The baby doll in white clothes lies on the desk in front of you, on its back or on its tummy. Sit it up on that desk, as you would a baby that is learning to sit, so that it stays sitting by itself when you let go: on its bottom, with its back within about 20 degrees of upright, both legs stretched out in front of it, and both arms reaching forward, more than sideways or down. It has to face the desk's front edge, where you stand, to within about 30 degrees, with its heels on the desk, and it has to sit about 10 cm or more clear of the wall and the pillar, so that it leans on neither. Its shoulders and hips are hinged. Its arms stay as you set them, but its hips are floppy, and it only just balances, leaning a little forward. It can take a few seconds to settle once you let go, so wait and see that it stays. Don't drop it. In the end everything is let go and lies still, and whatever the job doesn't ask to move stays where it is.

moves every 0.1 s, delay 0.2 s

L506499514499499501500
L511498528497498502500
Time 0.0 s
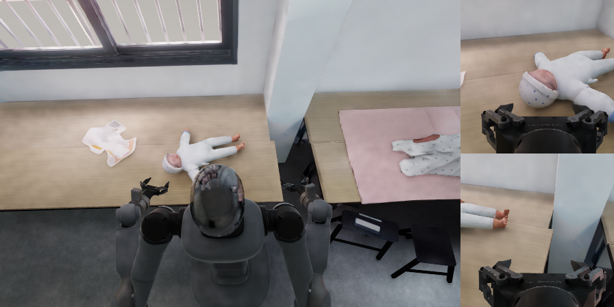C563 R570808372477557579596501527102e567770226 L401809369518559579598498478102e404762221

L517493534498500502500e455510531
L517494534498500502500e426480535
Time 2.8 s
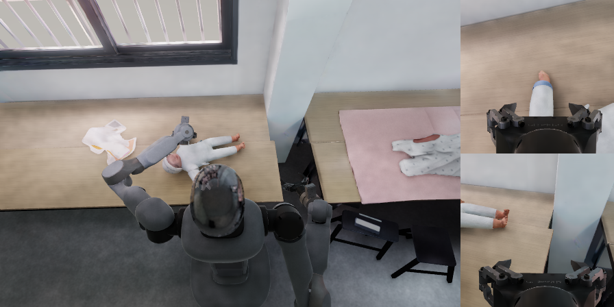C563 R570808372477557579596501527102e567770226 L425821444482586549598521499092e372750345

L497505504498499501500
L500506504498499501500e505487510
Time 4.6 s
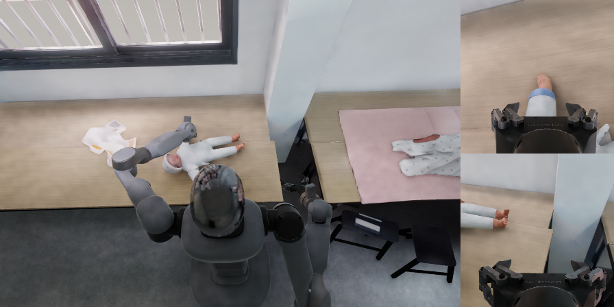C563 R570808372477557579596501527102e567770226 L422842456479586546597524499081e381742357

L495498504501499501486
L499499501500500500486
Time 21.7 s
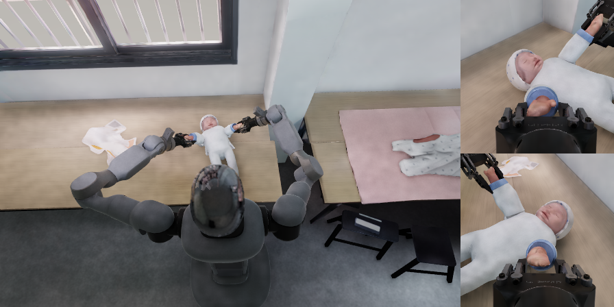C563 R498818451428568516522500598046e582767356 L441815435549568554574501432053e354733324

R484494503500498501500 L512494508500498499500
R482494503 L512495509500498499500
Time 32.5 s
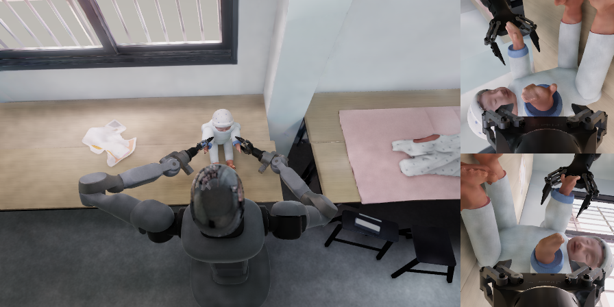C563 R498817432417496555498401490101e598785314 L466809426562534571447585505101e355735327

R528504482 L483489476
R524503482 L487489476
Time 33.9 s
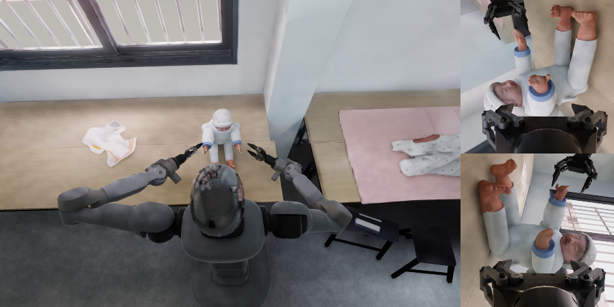C563 R516817421417495555498401489101e609777305 L452801412561534572447585505101e348726307

R501501498e503496502 L502500497
Re502497503 L502501498
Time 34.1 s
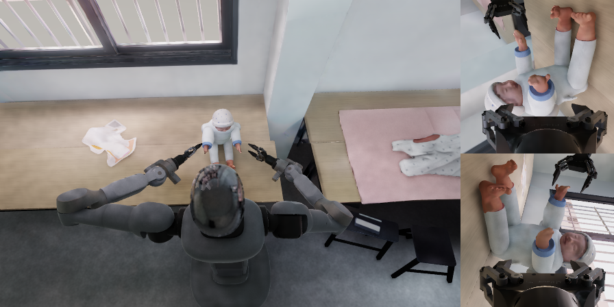C563 R517818420417496555498401489101e609776304 L452801411561534572447585505101e348725306

L502501498
hold
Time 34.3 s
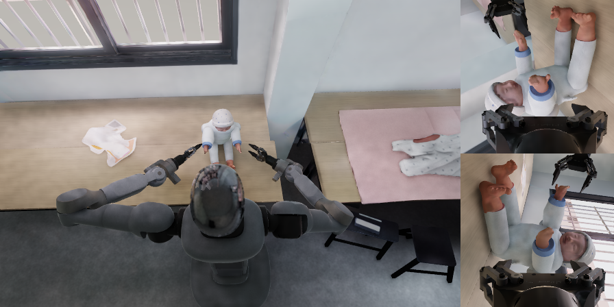C563 R517818420417495555499401490101e610776304 L452801411561534572447585505101e348725306

hold
hold
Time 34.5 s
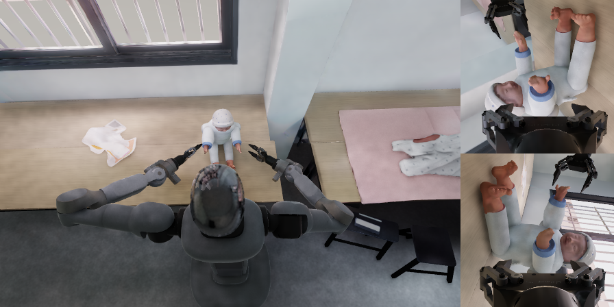C563 R517818420417496555498401490101e610776305 L452801411561534571447585505101e348725306

hold
hold
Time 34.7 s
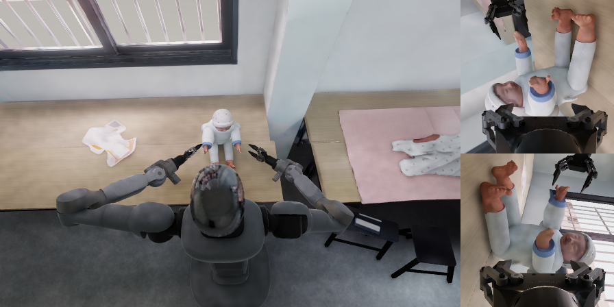C563 R517818420417496555498401490101e610776305 L452801410561534571447585505101e348725306

hold
hold
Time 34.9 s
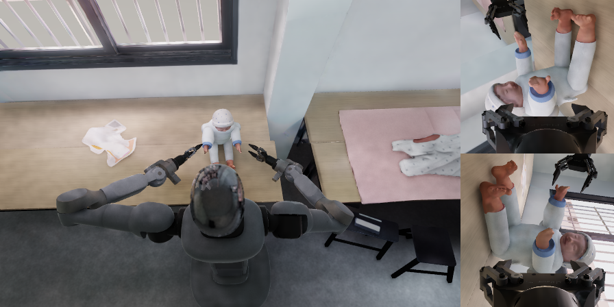C563 R517818420417496555498401490101e610776305 L452801410561534571447585505101e348725306

hold
hold
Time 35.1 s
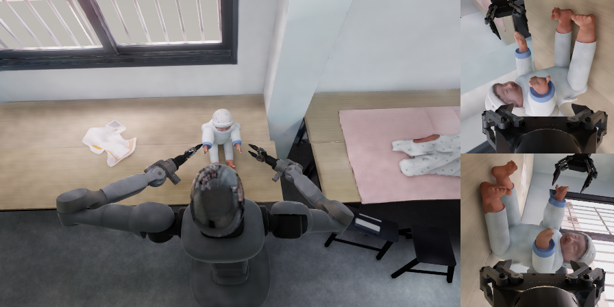C563 R517818420417496555498401490101e610775305 L452801410561534571447585505101e348725306

hold
hold
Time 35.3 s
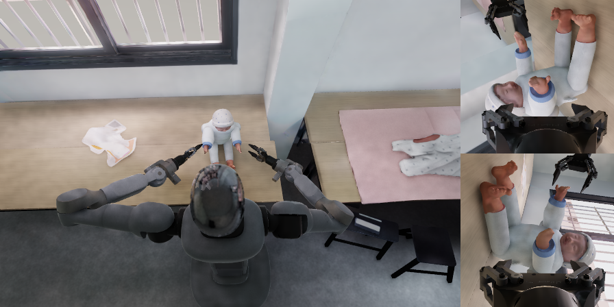C563 R517818420417496555498401490101e610775305 L452801410561534571447585505101e348725306

hold
hold
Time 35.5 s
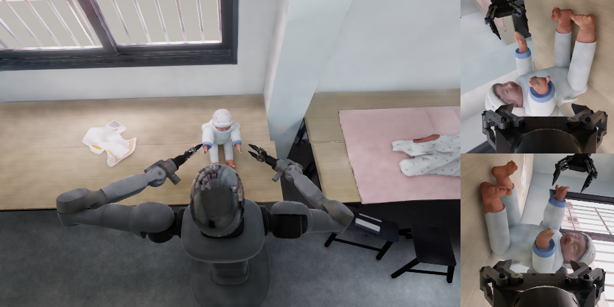C563 R517818420417496555498401490101e610775305 L452801410561534571447585505101e348725306

hold
hold
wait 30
done
